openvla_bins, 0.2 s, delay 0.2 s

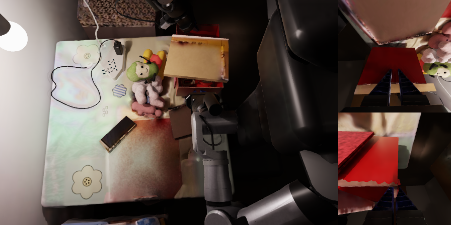R 117 -354 956, 46 24 85, -4 -96 28, 6. L 115 -81 890, -3 -35 94, -100 4 -2, 21. Camera 956, 0 -28 -96

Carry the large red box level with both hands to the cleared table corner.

126 121 139 128 128 128 0 127 121 138 131 127 126 50
